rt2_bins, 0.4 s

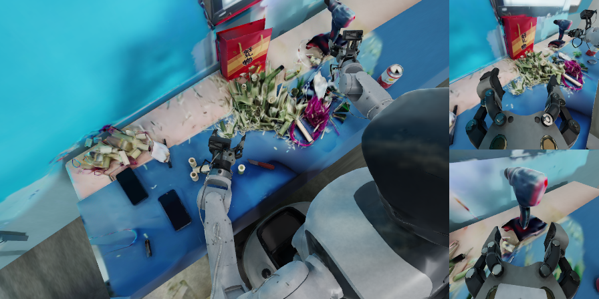R 541 -582 159, 80 -57 -20, -58 -81 0, 94. L 462 64 215, 66 -74 -11, -74 -67 5, 92. Camera 183 292 1140, 25 -18 -95, -59 -81 0

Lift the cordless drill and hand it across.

0 165 100 105 128 129 132 100 128 128 128 128 128 128 59
